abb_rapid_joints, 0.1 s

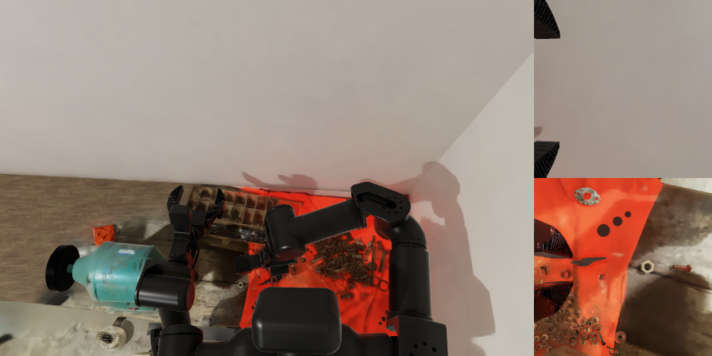R joints -93 -13 103 -114 -92 72 -9, 264 27 63, -3 10 -99, 99 16 -1, 26. L joints 0 10 12 -158 24 77 2, 481 228 299, 96 -14 -25, -14 -99 1, 105. Camera 16 56 1249, 45 -2 -89, -5 -100 0
T_ROB_R: MoveAbsJ [-92.8,-13.2,103.2,-114.5,-92.1,71.8,-8.9], vmax, fine, tool0;
T_ROB_R: g_MoveTo 25.6;
T_ROB_L: MoveAbsJ [-0.1,9.5,12.3,-157.9,23.6,77.5,1.6], vmax, fine, tool0;
T_ROB_L: g_MoveTo 105.2;

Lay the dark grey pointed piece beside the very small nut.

T_ROB_R: MoveAbsJ [-92.0,-13.2,103.3,-114.7,-92.0,71.0,-9.9], vmax, fine, tool0;
T_ROB_R: g_MoveTo 27.0;
